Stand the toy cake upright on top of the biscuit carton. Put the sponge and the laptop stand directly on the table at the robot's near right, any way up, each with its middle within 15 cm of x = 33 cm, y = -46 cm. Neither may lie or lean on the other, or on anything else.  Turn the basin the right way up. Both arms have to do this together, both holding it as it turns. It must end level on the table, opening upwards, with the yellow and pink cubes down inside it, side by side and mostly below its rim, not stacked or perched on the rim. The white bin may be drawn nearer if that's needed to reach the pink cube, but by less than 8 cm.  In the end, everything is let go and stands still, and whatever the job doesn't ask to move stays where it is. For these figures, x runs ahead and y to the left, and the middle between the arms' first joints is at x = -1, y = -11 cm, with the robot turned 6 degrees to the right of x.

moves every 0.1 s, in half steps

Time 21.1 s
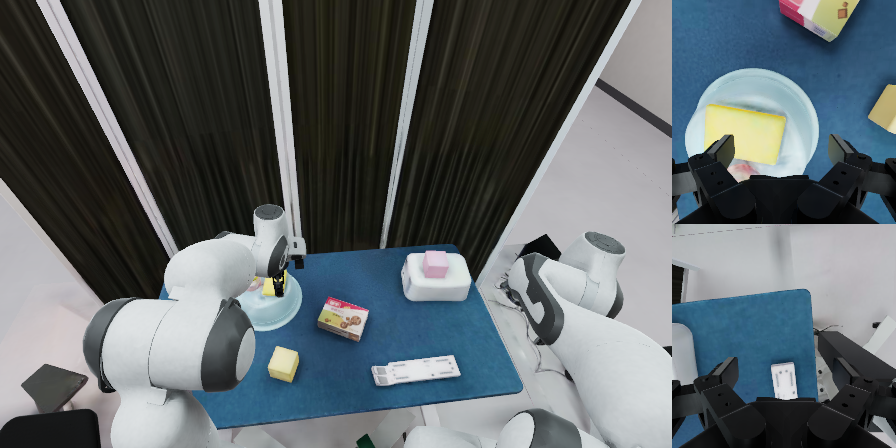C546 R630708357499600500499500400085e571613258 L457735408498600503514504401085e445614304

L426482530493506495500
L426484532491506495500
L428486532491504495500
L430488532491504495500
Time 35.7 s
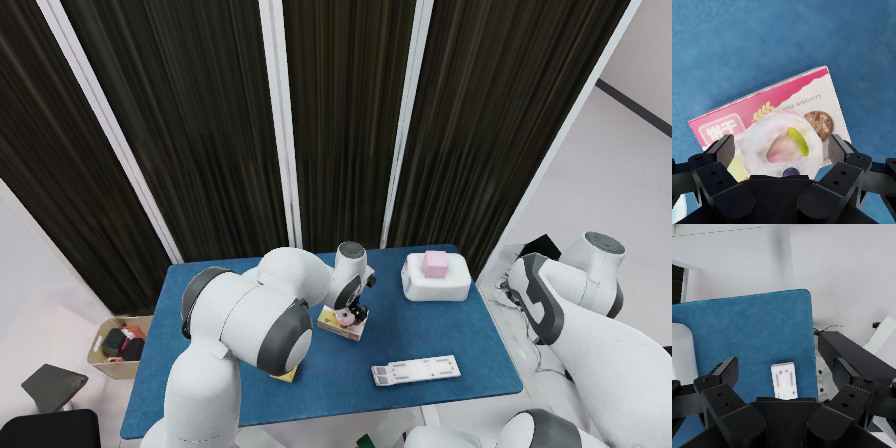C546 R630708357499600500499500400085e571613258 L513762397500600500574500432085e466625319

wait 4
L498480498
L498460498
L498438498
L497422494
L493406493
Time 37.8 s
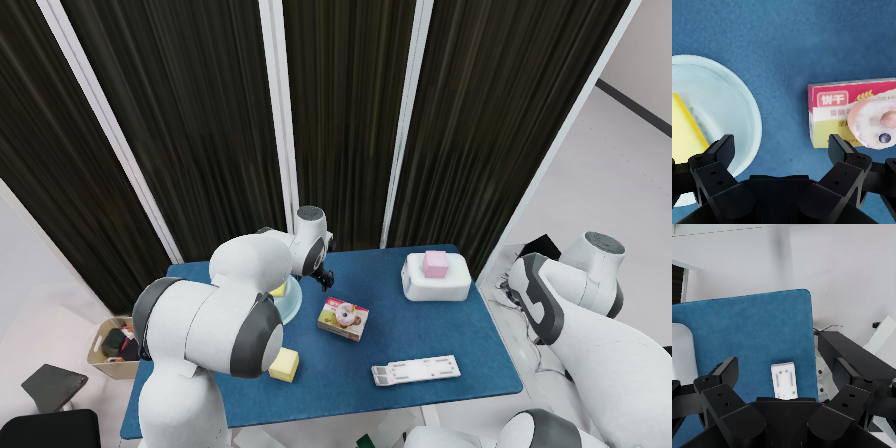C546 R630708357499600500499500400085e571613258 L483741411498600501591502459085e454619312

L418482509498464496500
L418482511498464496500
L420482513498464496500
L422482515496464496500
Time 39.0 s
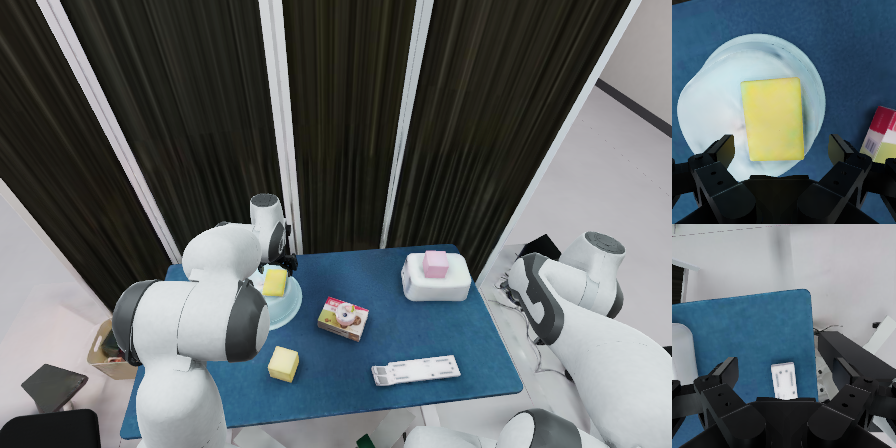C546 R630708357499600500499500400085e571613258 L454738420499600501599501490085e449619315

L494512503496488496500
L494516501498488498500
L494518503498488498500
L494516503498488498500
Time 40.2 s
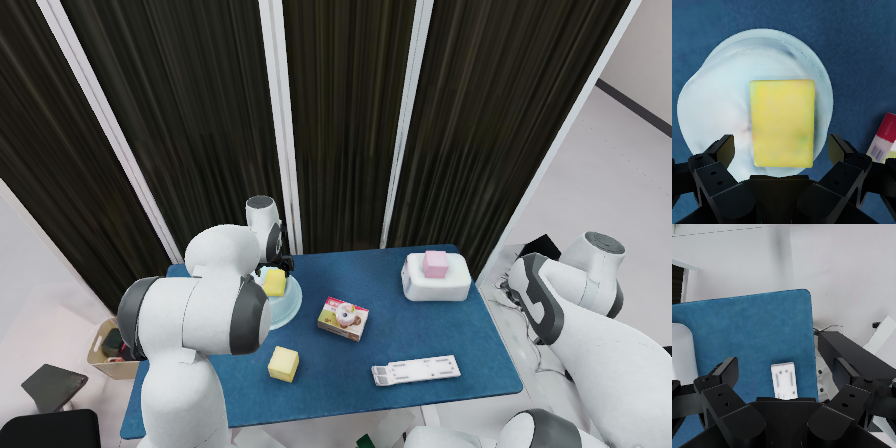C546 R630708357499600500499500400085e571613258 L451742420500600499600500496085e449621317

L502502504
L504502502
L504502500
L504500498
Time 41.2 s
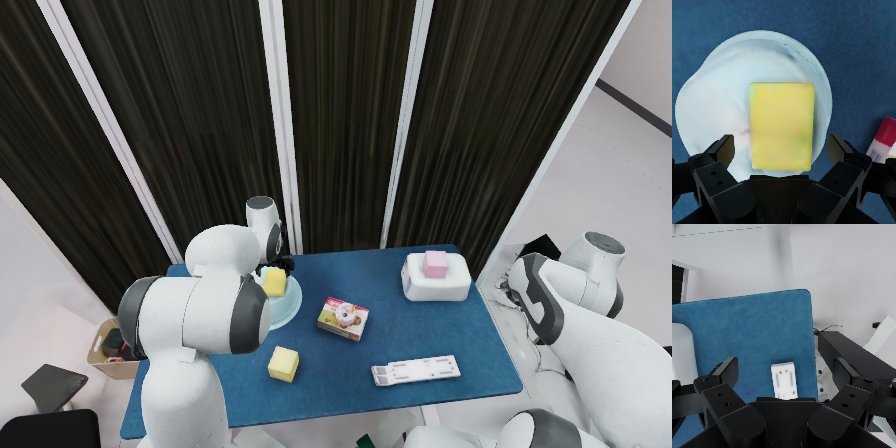C546 R630708357499600500499500400085e571613258 L452742421500600500600500497085e449621318

L500532502
L500540502
L498542500
L498542498
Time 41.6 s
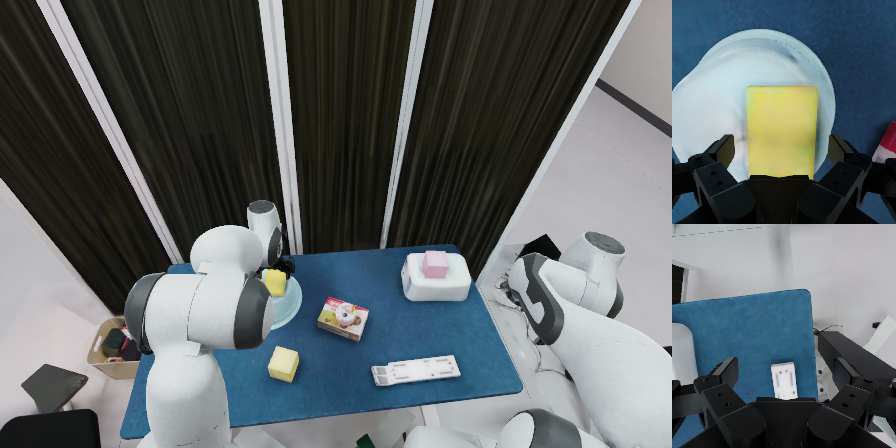C546 R630708357499600500499500400085e571613258 L452747421500600500600500498085e449622320

L498538496
L499534494
L501522494
L501514494
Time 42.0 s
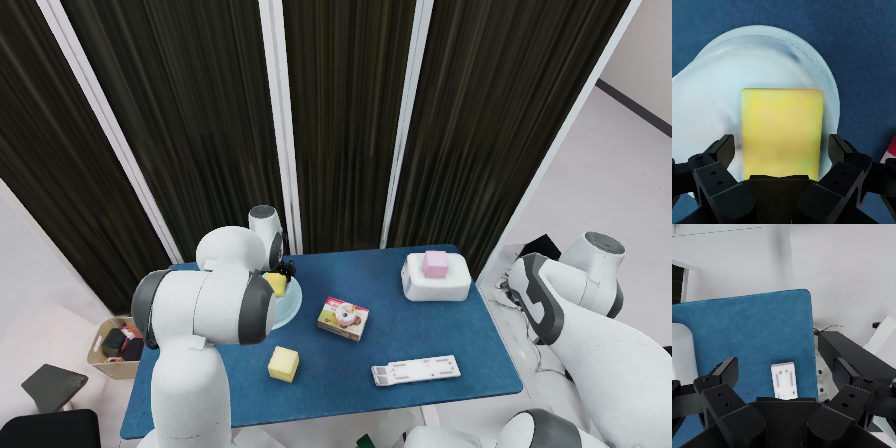C546 R630708357499600500499500400085e571613258 L452752421500600500600500499085e450624323

L499506494
L499502494
L499500494
L499500494
L499500492
L499500494
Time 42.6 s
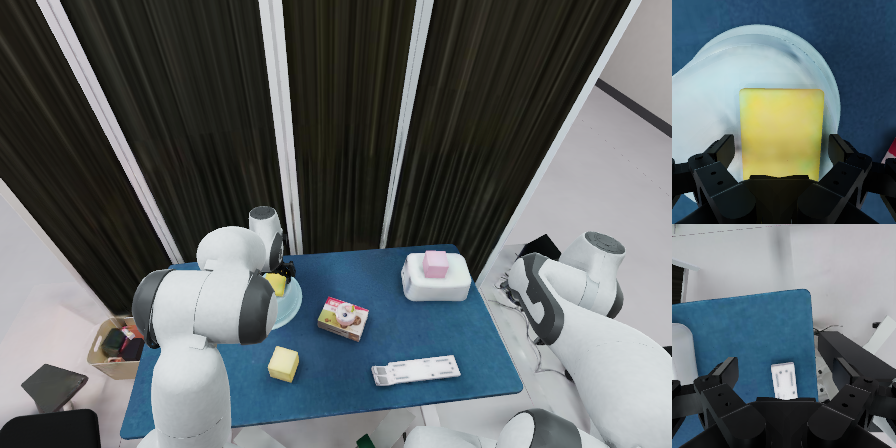C546 R630708357499600500499500400085e571613258 L452753421500600500600500498085e450624323

L499500494500504500477
L500498496500502500477
L500496496500502500480
L500496498500500500490
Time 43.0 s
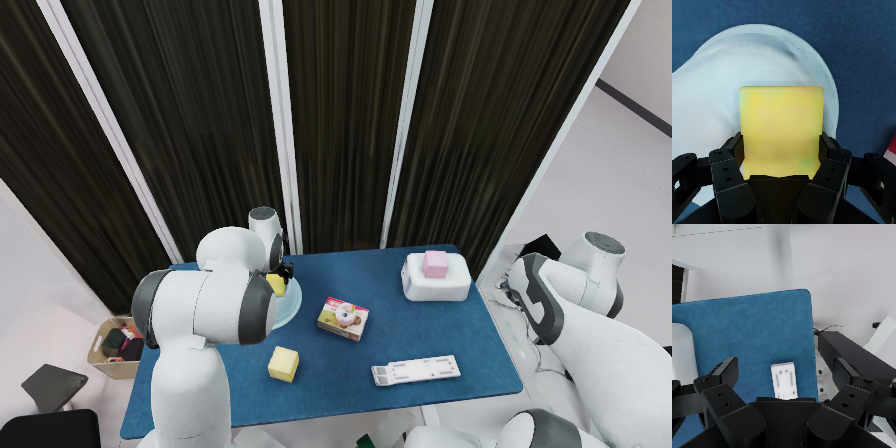C546 R630708357499600500499500400085e571613258 L452753421500600500600500497063e450624323

L496500496
L496500496
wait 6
L500474498
L502448498
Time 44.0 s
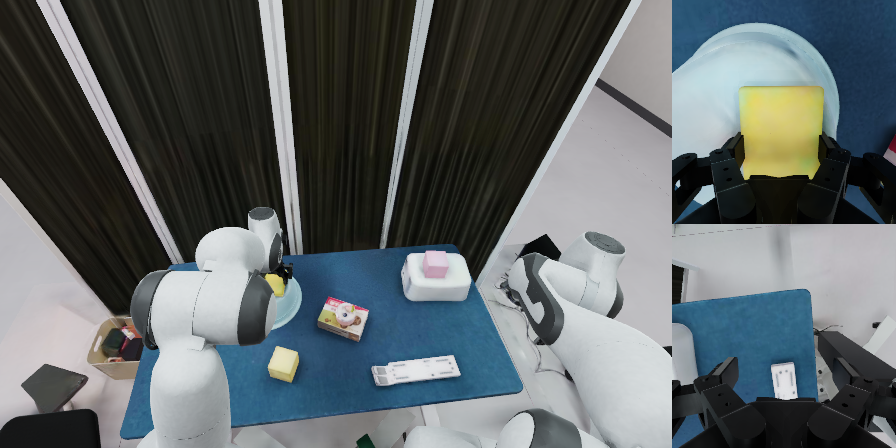C546 R630708357499600500499500400085e571613258 L452752421500600500600500497062e450624322

L523432493
L544424485
L571444478
L590466472
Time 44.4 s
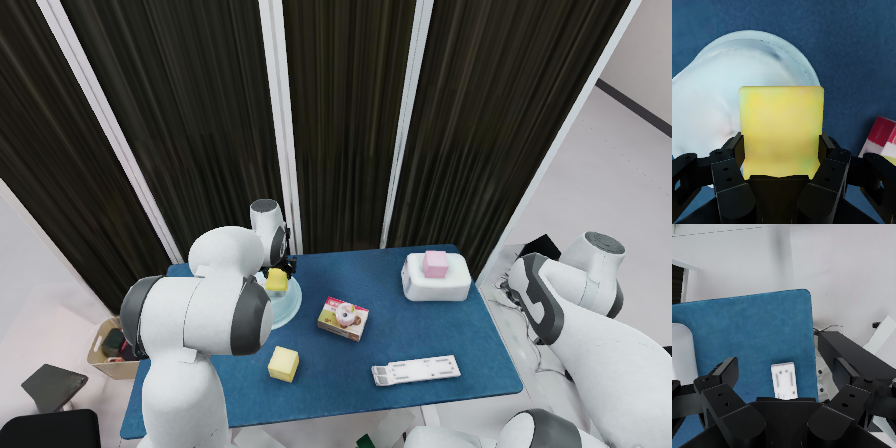C546 R630708357499600500499500400085e571613258 L457743420501600501600499496062e450621317

L598490467
L601502465
L598506467
L596502471
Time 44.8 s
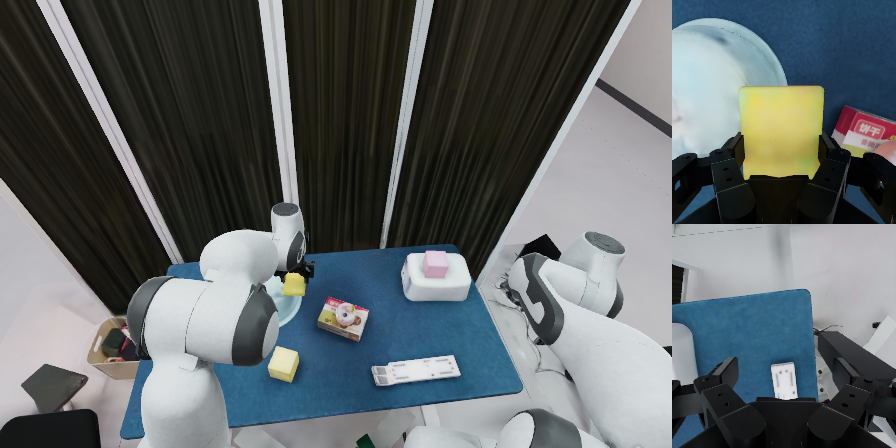C546 R630708357499600500499500400085e571613258 L470743415501600500600499496062e452620315

L594500473
L594498475
L594500475
L596500475
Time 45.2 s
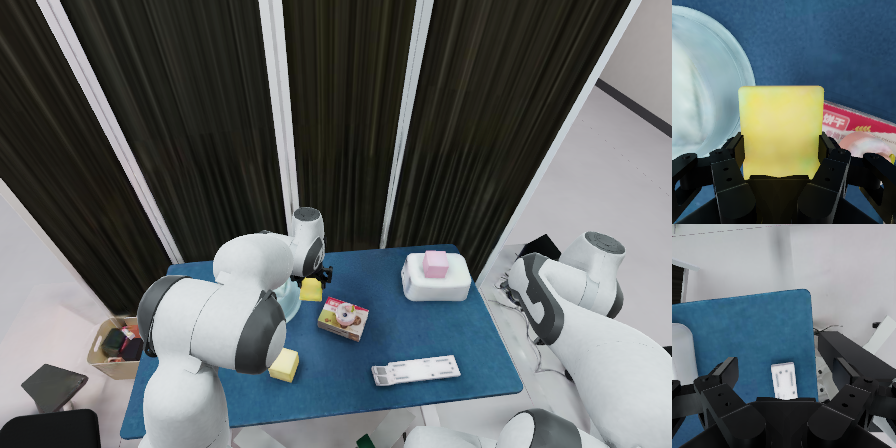C546 R630708357499600500499500400085e571613258 L486744410501600499600499496062e456620314

L595502477
L597502477
L597504479
L599506483
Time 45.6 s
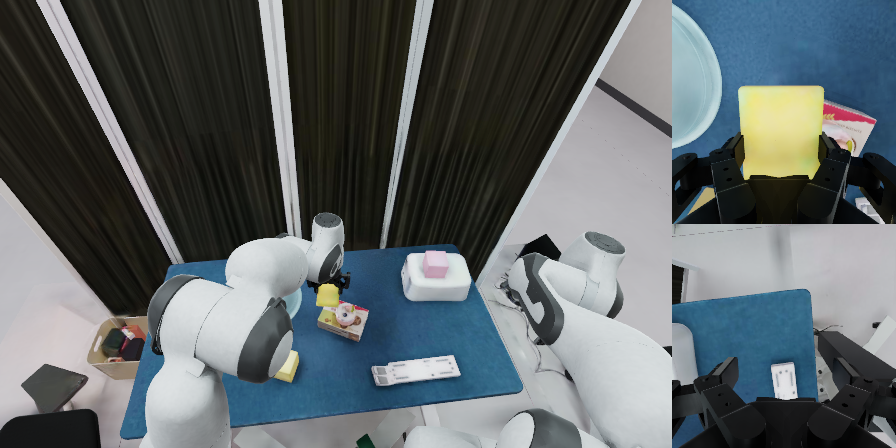C546 R630708357499600500499500400085e571613258 L498744406501600499600499496062e459620313

L600506487
L602508492
L605510494
L607512494
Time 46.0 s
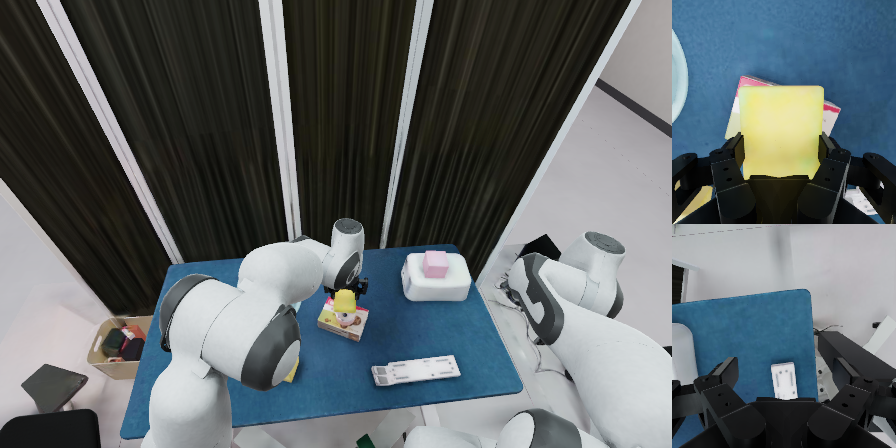C546 R630708357499600500499500400085e571613258 L511744401501600499600499496062e462620312

L607514494
L607514494
L607514494
L607514494
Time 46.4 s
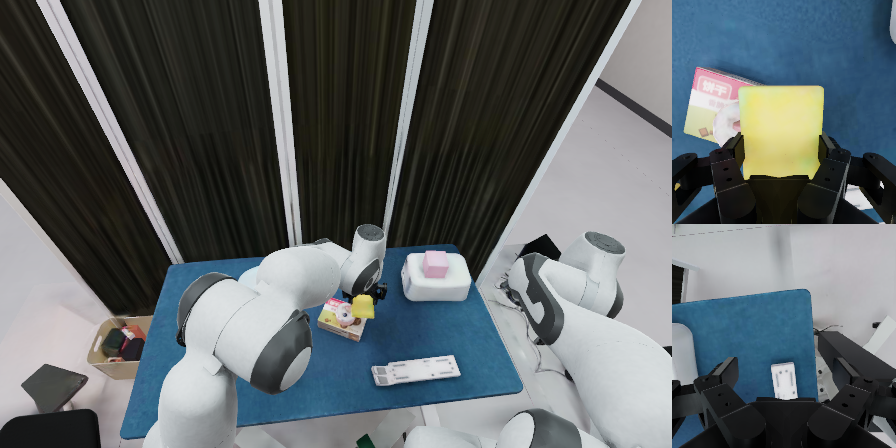C546 R630708357499600500499500400085e571613258 L526745397502600500600498495062e467622313

L609514494
L610512492
L608516490500496504500
L608518490500496504500
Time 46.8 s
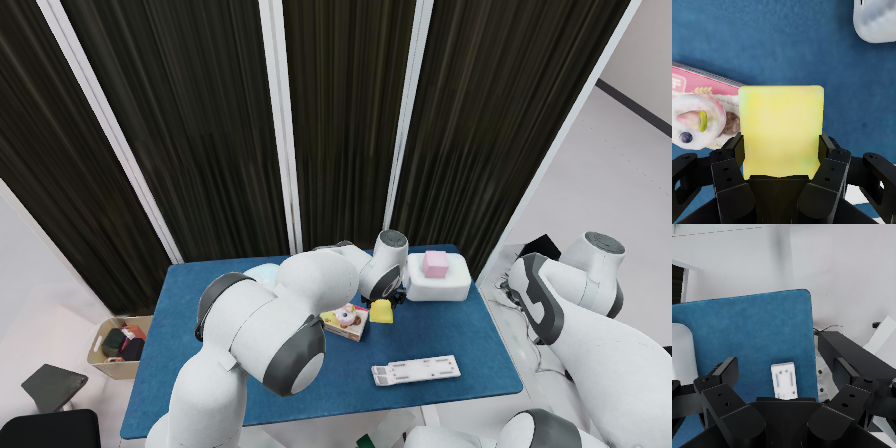C546 R630708357499600500499500400085e571613258 L542746393502600501600498495062e473626314

L604528490500496504500
L602538490497496506500
L593556493497496506500
L585570496497496506500
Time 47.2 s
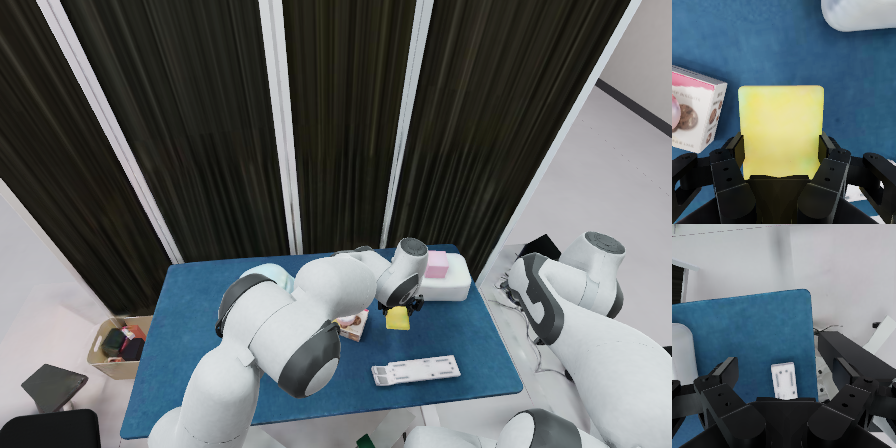C546 R630708357499600500499500400085e571613258 L554750389502600500600498496062e479630316

L562560503499496506500
L547562509500496504500
L539558514
L534556516
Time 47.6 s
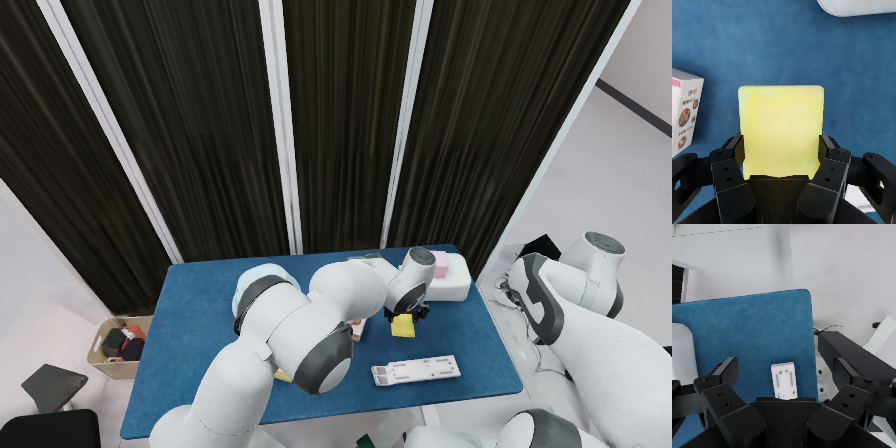C546 R630708357499600500499500400085e571613258 L558759388500600498600500496062e484635319

L533550514
L531544512
L531538512
L529532511
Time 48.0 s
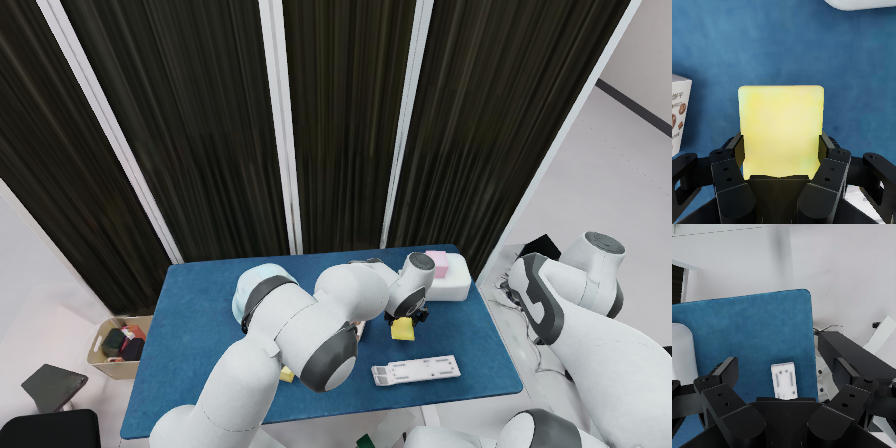C546 R630708357499600500499500400085e571613258 L559764388500600498600500496062e486638320

L527530513
L527530513
L527530513
L525530511
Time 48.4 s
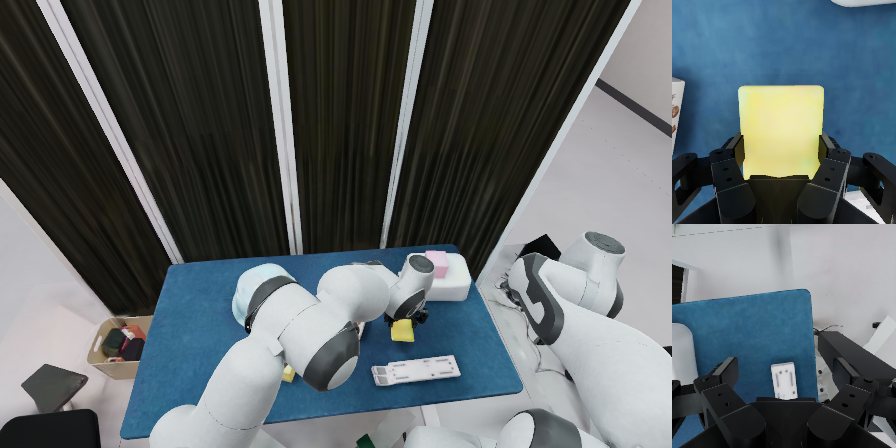C546 R630708357499600500499500400085e571613258 L559767388500600498600500496062e487639321

L525524511
L525518511
L525514511
L525510511
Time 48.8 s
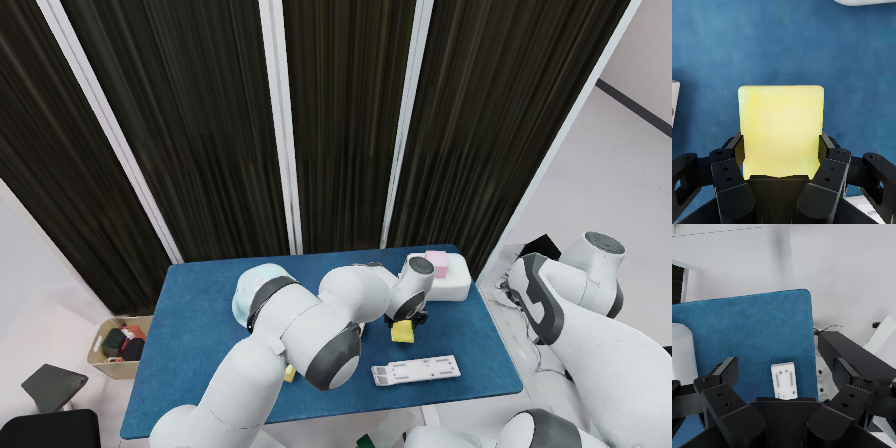C546 R630708357499600500499500400085e571613258 L559768388500600499600500496062e488640322

L523510511
L517508506
L509506505
L502502502
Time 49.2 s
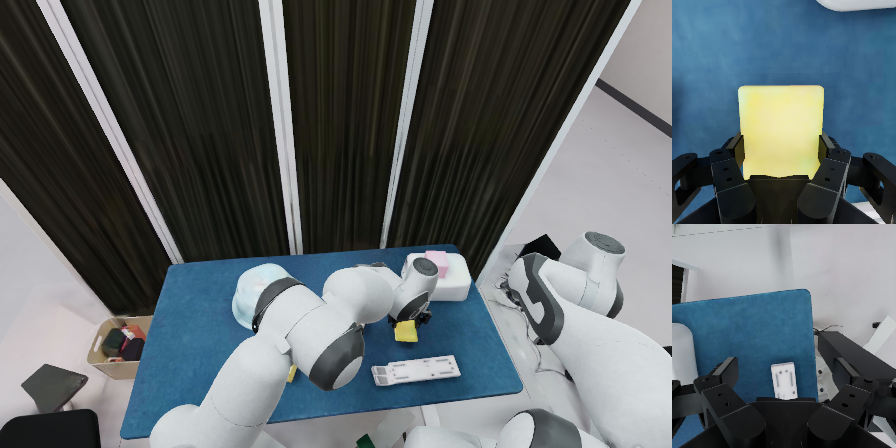C546 R630708357499600500499500400085e571613258 L563770389500600500600500497062e489643323

hold
L496496500
L494496499
L494496499
L494496499
L494496499
L494496499
L496496498
L496496498
L496496496
L496496496
L496498496
L496498496
L496498496
L496500496
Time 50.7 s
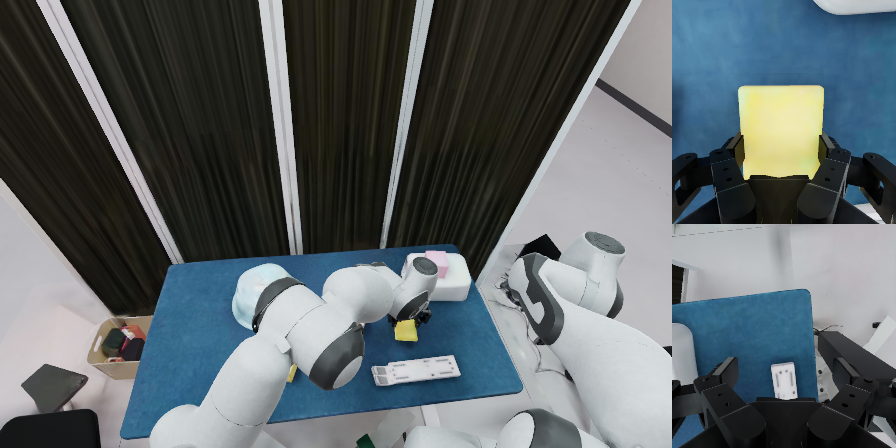C546 R630708357499600500499500400085e571613258 L563770390500600500600500498062e489643323

L496500496
L498500496
hold
hold
